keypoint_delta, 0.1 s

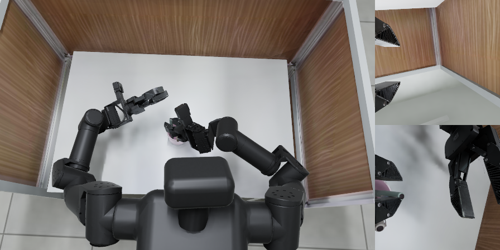R -66 1139 381, -52 71 48, 79 18 59, 28. L -92 1044 482, 90 -25 36, -19 -97 -18, 59. Camera 1267, 0 95 31, 100 0 0

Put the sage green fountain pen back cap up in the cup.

R503487500496498497503500503 L500500500499496499501504501
